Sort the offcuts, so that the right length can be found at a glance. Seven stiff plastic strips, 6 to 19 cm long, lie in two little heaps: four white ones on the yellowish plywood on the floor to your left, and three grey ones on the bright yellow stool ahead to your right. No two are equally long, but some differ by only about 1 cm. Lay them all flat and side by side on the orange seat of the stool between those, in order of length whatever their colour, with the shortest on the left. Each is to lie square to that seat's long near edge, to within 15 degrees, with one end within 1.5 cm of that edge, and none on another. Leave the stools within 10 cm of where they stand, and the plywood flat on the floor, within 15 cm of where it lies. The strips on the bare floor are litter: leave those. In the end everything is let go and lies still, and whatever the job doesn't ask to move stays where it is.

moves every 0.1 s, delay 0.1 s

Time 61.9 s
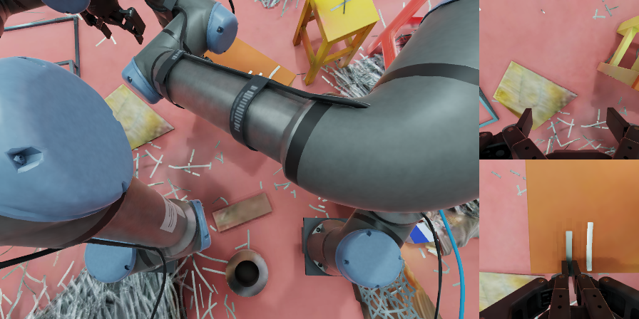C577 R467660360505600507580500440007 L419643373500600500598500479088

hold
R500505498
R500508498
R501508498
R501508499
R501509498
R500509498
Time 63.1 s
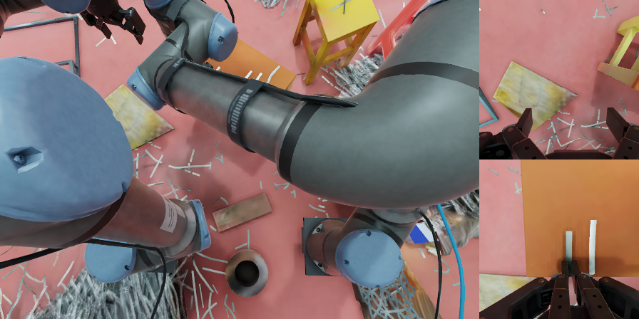C577 R467665359505600507580500440007 L419643373500600500598500479088

R501502500499500500508
R501500500499500500507
R501497500
R500491500
R500486500
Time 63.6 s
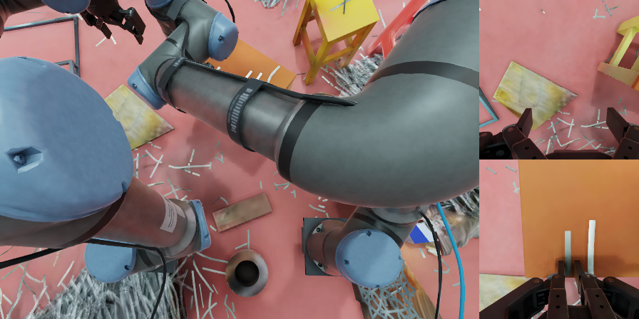C577 R467665359505600506580500440015 L419643373500600500598500479088

R499485500
R500492500
R499497500
R500499500
hold
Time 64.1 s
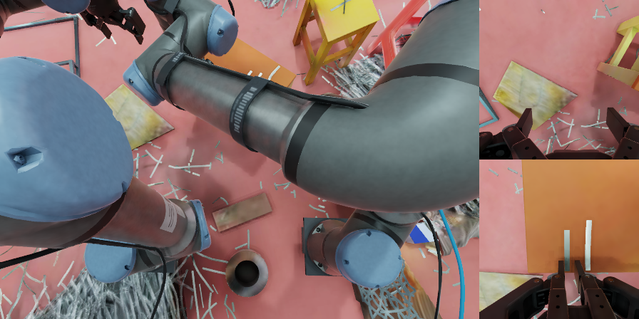C577 R467661359505600506580500440015 L419643373500600500598500479088

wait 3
R502499503
R509499512500498500500
R521499525499496500500
R533500538499494499500
R546501549498493499500
R557501556498492499500
R569501562497491500500
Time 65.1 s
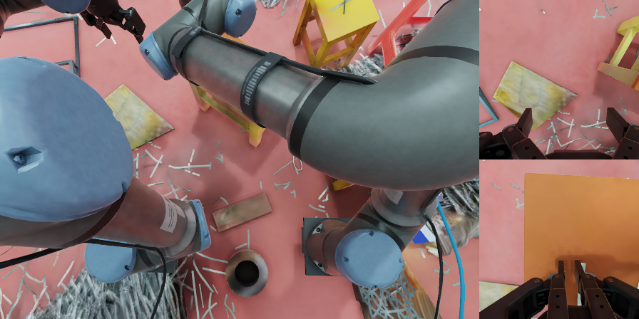C577 R480660373505600505584499446015 L419643373500600500598500479088

R579501563497490500500
R589502563497489500500
R597502560497488500500
R603502555498488501500
R606502548498488502500
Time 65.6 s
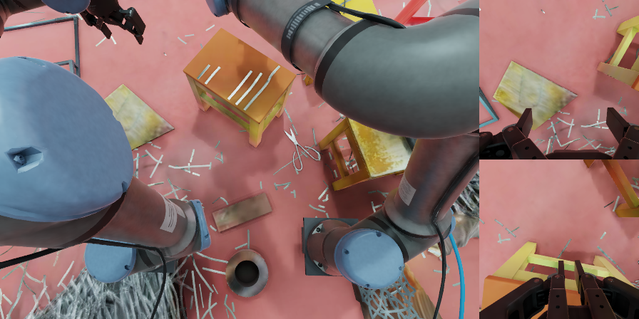C577 R519660400504600502592497461015 L419643373500600500598500479088

R607503540498489502500
R603503533498490501500
R596503525499491501500
R586503518499492501500
R572503512499493501500
